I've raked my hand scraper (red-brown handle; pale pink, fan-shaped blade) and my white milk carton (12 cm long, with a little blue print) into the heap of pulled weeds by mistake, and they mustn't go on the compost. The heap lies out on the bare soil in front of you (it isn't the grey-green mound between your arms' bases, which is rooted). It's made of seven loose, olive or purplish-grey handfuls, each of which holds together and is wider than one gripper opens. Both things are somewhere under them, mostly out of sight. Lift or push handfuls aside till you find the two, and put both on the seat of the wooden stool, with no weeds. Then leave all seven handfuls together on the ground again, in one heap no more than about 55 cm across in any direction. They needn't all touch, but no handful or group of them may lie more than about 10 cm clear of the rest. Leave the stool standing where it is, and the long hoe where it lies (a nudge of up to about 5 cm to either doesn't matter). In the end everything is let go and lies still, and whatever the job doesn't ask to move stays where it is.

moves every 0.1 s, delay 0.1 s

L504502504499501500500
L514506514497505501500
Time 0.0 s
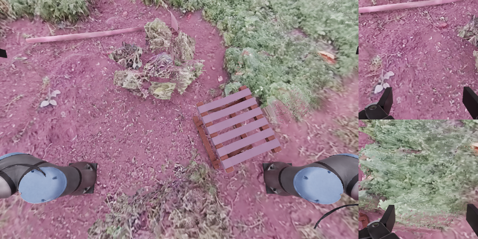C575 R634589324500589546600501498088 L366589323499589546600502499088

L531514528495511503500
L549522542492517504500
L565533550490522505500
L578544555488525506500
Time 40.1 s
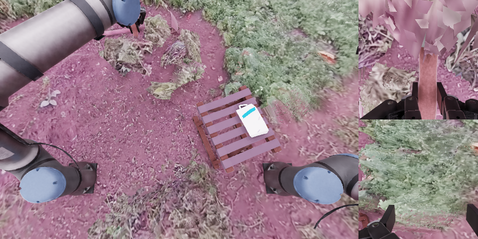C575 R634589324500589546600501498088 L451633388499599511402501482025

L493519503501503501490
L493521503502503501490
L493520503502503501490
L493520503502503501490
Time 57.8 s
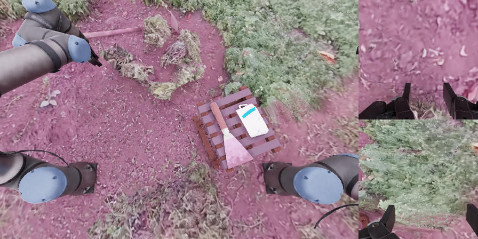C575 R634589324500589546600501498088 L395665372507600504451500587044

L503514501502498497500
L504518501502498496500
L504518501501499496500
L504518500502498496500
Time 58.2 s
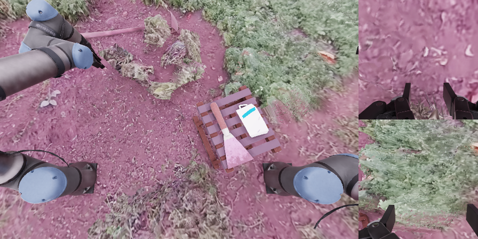C575 R634589324500589546600501498088 L396670372511599507449500586044

L504518500502498496500
L505518500502498496500
L503513501
L506509503
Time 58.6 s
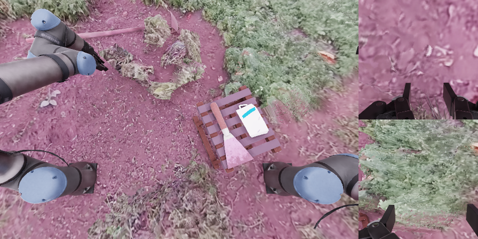C575 R634589324500589546600501498088 L398676372516598510447500585044

L510505506
L515504509
L516503511
L515503511
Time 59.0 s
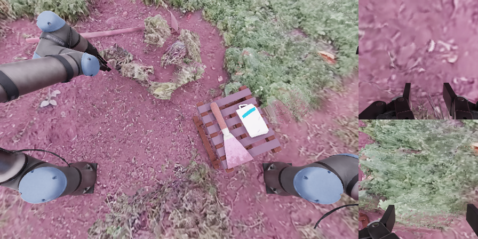C575 R634589324500589546600501498088 L401678374517598510447500585044

L515503510
L515503510501500499500
L511502507
L511501508
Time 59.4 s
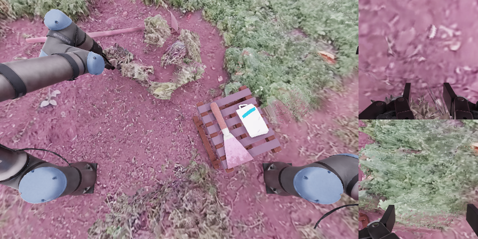C575 R634589324500589546600501498088 L406679377517598510447500585044

L512500508
L515500510
L515500510
L515500511
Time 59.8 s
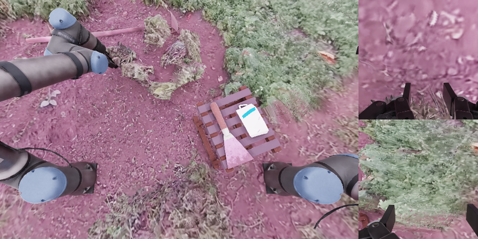C575 R634589324500589546600501498088 L410679379518598511447500585044

L516501511
L516501510
L512500508
L513494509
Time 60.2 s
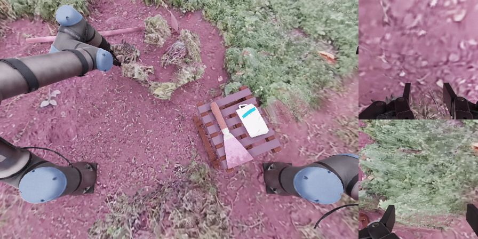C575 R634589324500589546600501498088 L415679383518598511447500585044

L516489511
L501476501
L480468487
L466456479500500500540
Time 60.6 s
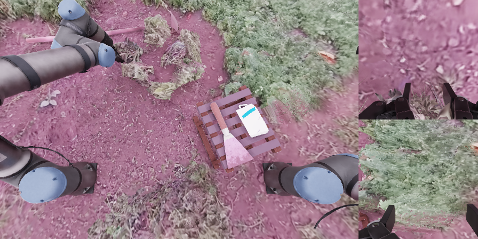C575 R634589324500589546600501498088 L417674384518598511447500585044

L468453480500500500540
L472449483500500500540
L474448483500500500529
L475447485500500500516
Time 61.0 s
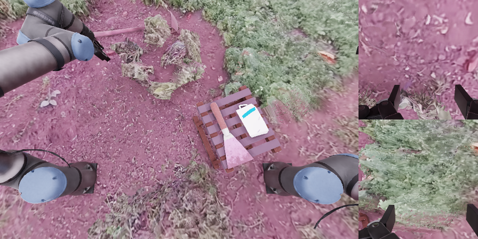C575 R634589324500589546600501498088 L406657377518598510447500585077

L476445486
L476445487
L476445486
L485464492
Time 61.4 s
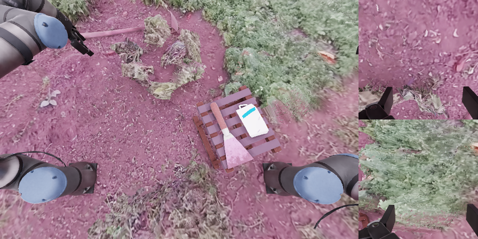C575 R634589324500589546600501498088 L397638371517598510447501585087

L493483497
L501498501
L501499501
hold
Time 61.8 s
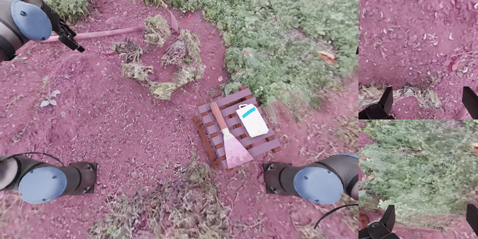C575 R634589324500589546600501498088 L394632369518598511447500585087

hold
hold
hold
hold
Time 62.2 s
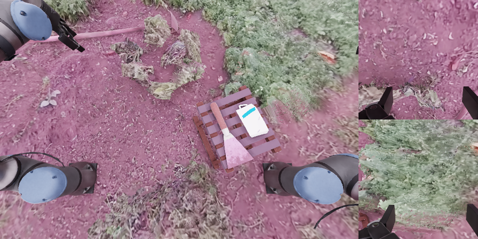C575 R634589324500589546600501498088 L394631370518598511447500585087

hold
hold
hold
hold
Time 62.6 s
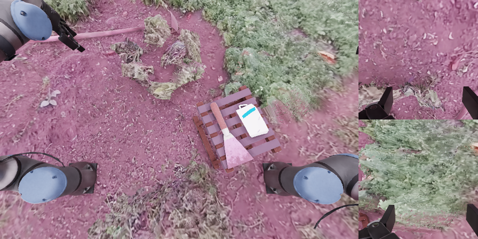C575 R634589324500589546600501498088 L394632370518598511447500585087

hold
hold
hold
hold
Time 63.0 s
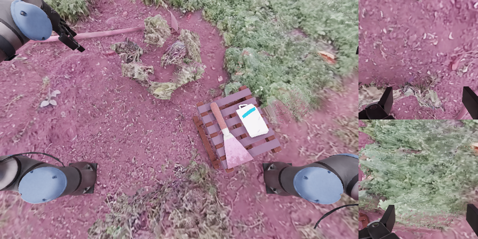C575 R634589324500589546600501498088 L394632370518598511447500585087

done
